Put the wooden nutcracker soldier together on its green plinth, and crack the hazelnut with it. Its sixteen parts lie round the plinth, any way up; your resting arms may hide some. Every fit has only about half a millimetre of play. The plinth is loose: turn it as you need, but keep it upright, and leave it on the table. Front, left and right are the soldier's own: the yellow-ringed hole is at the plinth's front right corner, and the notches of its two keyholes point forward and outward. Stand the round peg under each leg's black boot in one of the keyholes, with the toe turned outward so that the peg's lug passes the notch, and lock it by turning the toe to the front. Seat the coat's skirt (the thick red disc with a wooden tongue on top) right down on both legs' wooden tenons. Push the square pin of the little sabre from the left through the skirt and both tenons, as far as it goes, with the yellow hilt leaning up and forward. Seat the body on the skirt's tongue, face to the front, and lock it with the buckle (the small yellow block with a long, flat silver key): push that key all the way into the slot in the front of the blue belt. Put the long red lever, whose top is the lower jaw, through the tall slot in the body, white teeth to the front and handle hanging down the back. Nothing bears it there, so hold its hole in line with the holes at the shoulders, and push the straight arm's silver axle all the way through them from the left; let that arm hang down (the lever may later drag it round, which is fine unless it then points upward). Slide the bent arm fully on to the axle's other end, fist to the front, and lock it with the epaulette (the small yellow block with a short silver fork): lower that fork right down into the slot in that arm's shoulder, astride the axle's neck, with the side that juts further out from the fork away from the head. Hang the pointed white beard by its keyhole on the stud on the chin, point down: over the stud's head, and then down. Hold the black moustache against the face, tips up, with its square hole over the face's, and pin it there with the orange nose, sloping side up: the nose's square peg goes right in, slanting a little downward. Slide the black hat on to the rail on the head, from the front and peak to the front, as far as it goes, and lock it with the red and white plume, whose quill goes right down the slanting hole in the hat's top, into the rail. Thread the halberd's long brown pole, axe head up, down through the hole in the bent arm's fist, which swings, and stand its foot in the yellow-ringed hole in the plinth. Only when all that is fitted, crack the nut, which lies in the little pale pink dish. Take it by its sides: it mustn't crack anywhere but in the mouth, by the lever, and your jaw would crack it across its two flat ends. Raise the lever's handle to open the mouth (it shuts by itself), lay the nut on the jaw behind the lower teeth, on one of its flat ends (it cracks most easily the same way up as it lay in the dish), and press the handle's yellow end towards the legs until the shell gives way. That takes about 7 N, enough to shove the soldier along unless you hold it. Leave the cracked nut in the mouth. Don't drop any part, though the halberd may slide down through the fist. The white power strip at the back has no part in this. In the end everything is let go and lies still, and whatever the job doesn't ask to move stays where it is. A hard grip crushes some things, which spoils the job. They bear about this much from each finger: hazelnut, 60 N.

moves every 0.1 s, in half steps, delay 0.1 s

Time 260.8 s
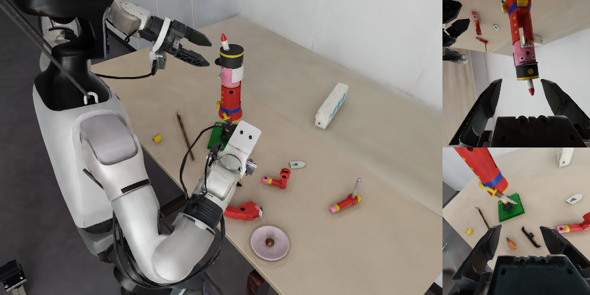C544 R508641391515553584586534463069e480620315 L492593423587548508498488599067e415564443

R505504488499508498500 L504536500491452501500
R500498496 L504534502490450499500e592500495
R496496500 L506534503492450498500e601510490
R494496501 L509528504493452495500
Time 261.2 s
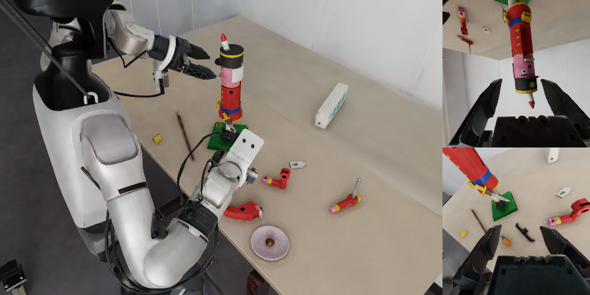C544 R509642389518553583585534459069e477620314 L493599423582550527474490596067e427561441

R494496501 L512524505493454492500
R494498501 L515524510493450492500
R496498500 L517528513493450492500
L516532516494450494500e569510439
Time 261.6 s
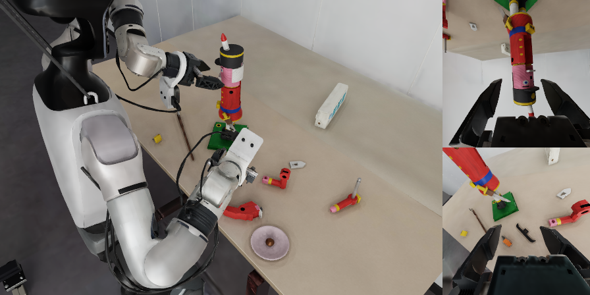C544 R509642389518553583585534460069e477620314 L495605421573550547449494586067e445564435

L518532519494450494500e556506437
L514532524494452497500
L510528524495462499500
L507524519496470500500
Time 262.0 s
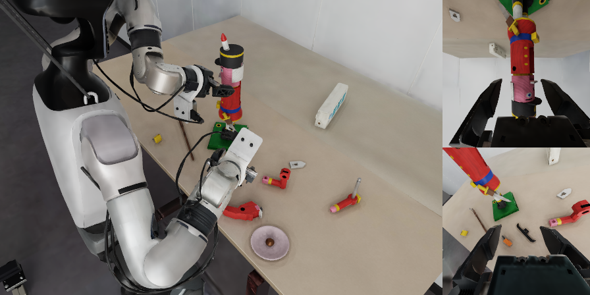C544 R509641389518553583585533460069e477620314 L499610422560549562429498570067e456566424

L506522515498476501500
L505520513498478501500e513504471
L504518514498482501500e512500472
L503514512498484501500
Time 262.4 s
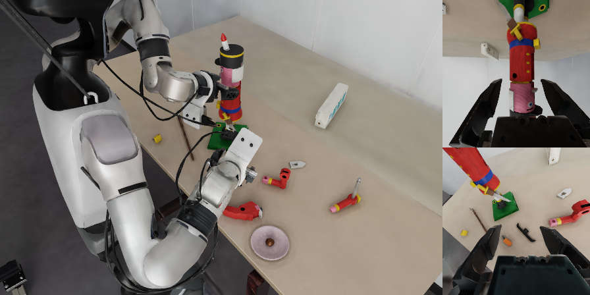C544 R509642389518553583585533460069e477620314 L501613423551550570420499560067e459569419

L504514514498484501500
L507514512500486500500
L504514511500490500500
L499508510501494502500e503496485
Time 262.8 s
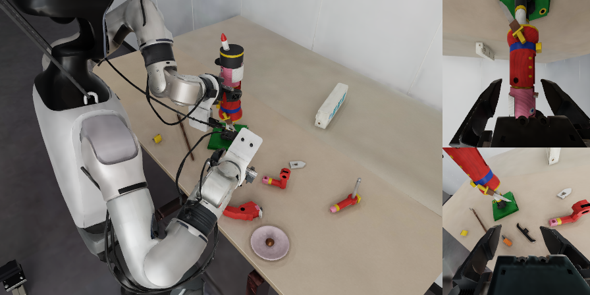C544 R509642389518553583585533460069e477620314 L502615424546551572416501554067e461569416

L498506508e499492487
L495504507
L495506507
L497504506
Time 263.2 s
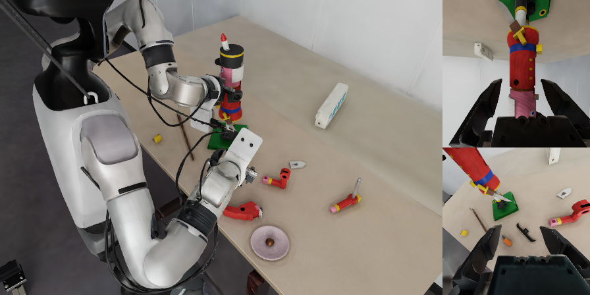C544 R509642389518553583585533460069e477620314 L502616424545551573415500553067e461569415

L497502506
L498502504
hold
hold
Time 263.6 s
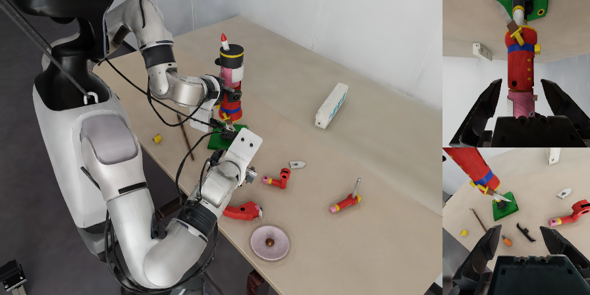C544 R509642389518553583585533460069e477620314 L501616425545551573415499552067e461569415

hold
L503504505
L506506510499500498500
L510510517
L514508520500500496500
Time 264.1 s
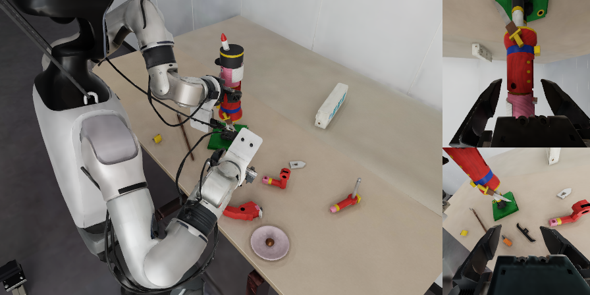C544 R509642389518553583585533460069e477620314 L502617426545552573415500552067e461569415

L514508520e500498496
L512506516e500496493
L506506518
L508506514
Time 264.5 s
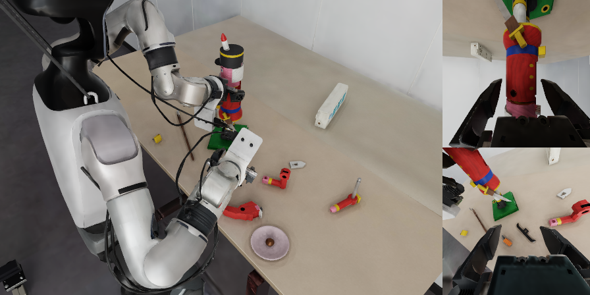C544 R509642389518553583585533460069e477620314 L504619429546551573415501553067e461570416

L506506510
L506504510
L506504510
L504502507
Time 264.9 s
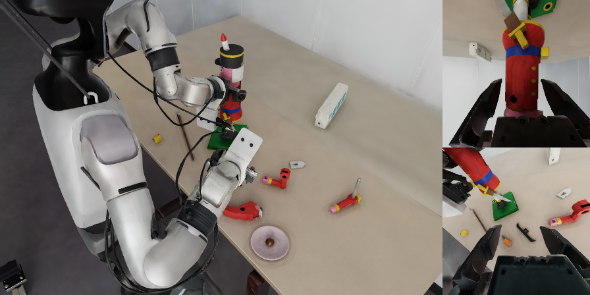C544 R509642389518553583585533460069e477620314 L505620431546551573415501552067e461571416

L502500503
L501498502499500498474
L501498502499500498474
L501498502500502500485
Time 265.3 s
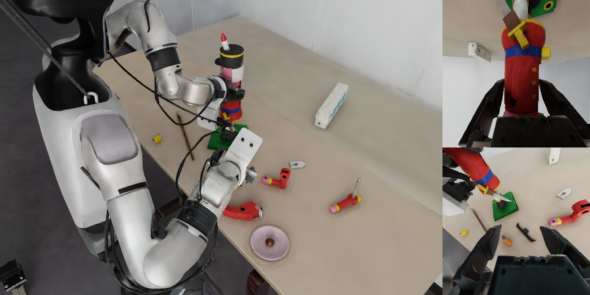C544 R509642389518553583585533460069e477620314 L505620431546551573415501552054e461571417

L501498502502500499490
L500500500502502499490
L500500500502500499490
L500500500
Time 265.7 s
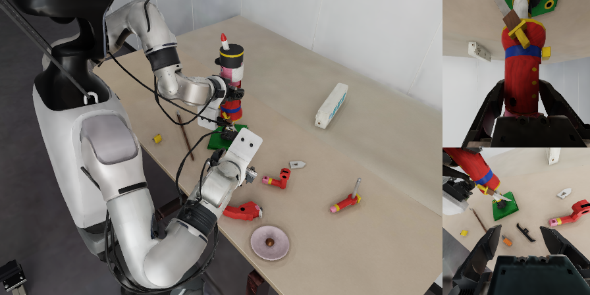C544 R509642389518553583585533460069e477620314 L505620431546551573415502553052e461571417

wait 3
L502500499500506500490
L502500499500510500490
L502500496498522501490
L504500495500532500490
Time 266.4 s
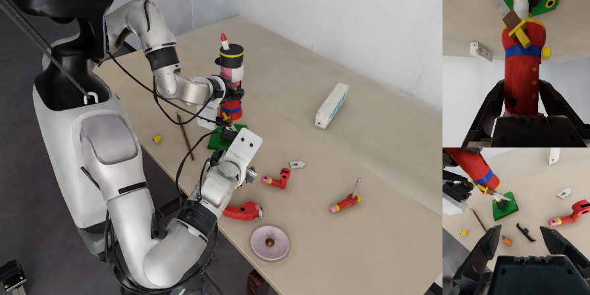C544 R509642389518553583585533460069e477620314 L505620431550551570418502557052e460570418

L505500493501542502490
L506500490501546502490
L503502489501548502490
L503502485501550502490
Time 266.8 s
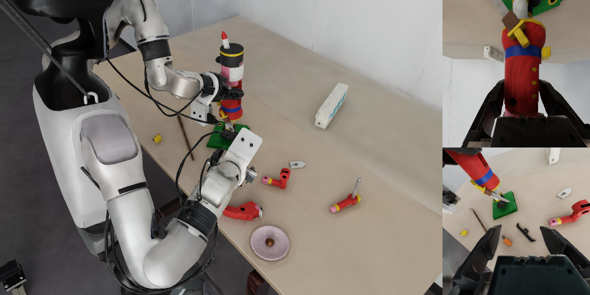C544 R509642389518553583585533460069e477620314 L506620432565551556434502575052e456567424

L504500484501550502490
L503502482501550502490
L502502483501550502490
L501500481501550502490e455502550
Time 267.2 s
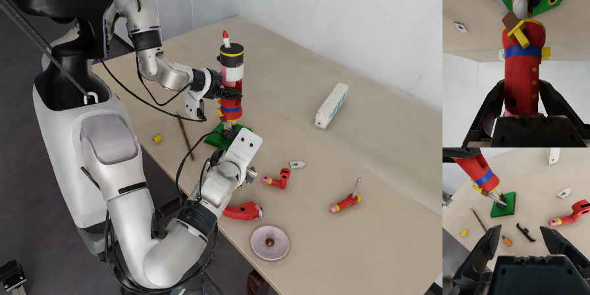C544 R509642389518553583585533460069e477620314 L507620431578551536457502590052e450566431

L501502481501550502490e450506553
L502500480501552502490
L503500477503554501490
L501500478501552502490
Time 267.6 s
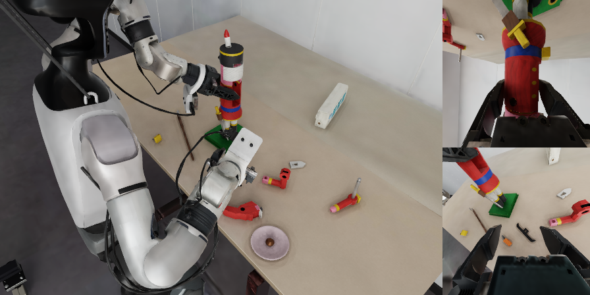C544 R509642389518553583585533460069e477620314 L507620430585551516480502598052e443566438

L500500479501550502490e459514533
L499500482501550502490e459520533
L498500480503552501490
L500500479503552501490
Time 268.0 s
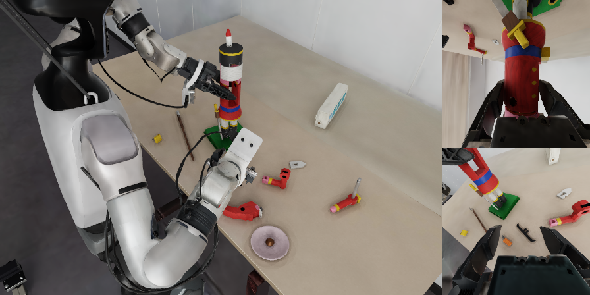C544 R509642389518553583585533460069e477620314 L507620429585551489512502599052e436568443

L498500480500550500490
L495500484500548500490e488526516
L495500487501548502490e490532519
L495500487501548502490
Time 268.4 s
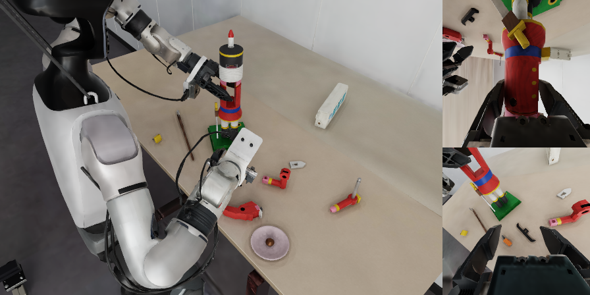C544 R509642389518553583585533460069e477620314 L507620428579550465540502592052e435571445

L496498486502550503490
L495498487499548503490
L495498487499548503490
L495498487498548501490
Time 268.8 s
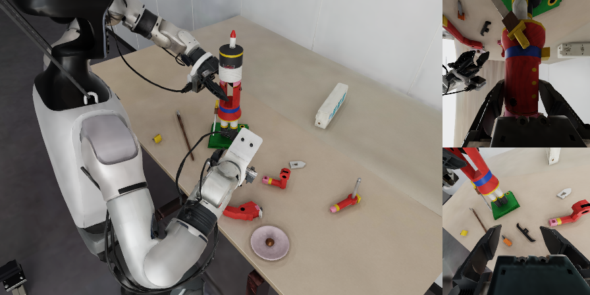C544 R509642389518553583585533460069e477620314 L507620427565551445564501577052e437576446

L493498488498548501490e533536497
L491498489498548501490
L492498491498544501490
L493498492498542501490
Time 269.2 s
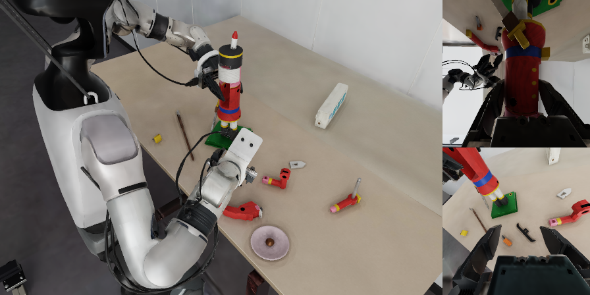C544 R509642389518553583585533460069e477620314 L507620425547551428583501556052e443582445

L493498495498530501490
L495496499498520501490
L495498499497510502490
L496498498497504502490
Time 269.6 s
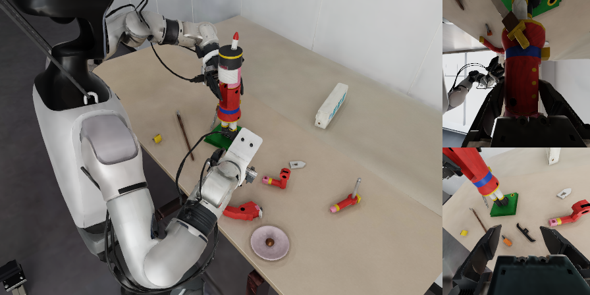C544 R509642389518553583585533460069e477620314 L506620425537552423590501543052e448586443

L498498497
L498498497
L498498497
L498498497
L498498497
L498498497
